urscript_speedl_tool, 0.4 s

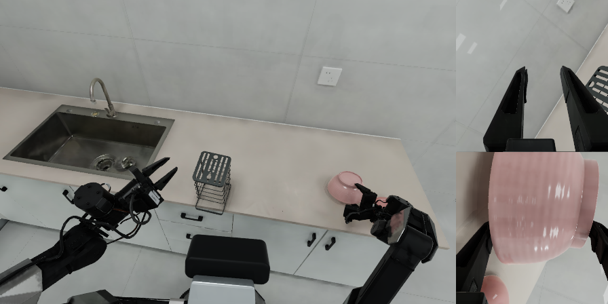R 532 812 524, -15 36 92, -6 -93 36, 80. L -138 468 382, 69 -17 70, 50 81 -31, 29. Camera 876, 2 74 68, 100 -2 0

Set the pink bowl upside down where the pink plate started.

speedl(in_tool([0.006, -0.003, 0.008, 0.10, 0.01, -0.01]), a=5) # right
rq_move(0) # right
speedl(in_tool([0.001, 0.000, 0.001, 0.01, 0.01, 0.01]), a=5) # left
rq_move(173) # left
